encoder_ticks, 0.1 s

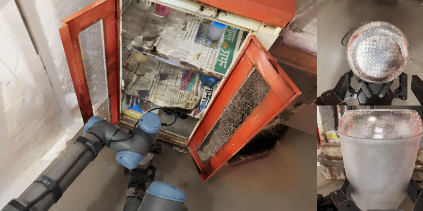R joints -7 -126 -141 50 21 34, 429 74 139, 96 17 -23, 17 -99 0, 78. L joints -101 -84 -109 -75 91 -22, 415 70 242, 4 1 -100, 18 -98 0, 88. Camera 13 10 1254, 55 7 -83, 31 -94 13
1965,618,441,2612,2292,2438,78,902,1090,812,1193,3086,1798,88

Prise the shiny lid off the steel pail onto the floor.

1965,618,441,2612,2292,2438,38,903,1082,790,1222,3085,1799,88
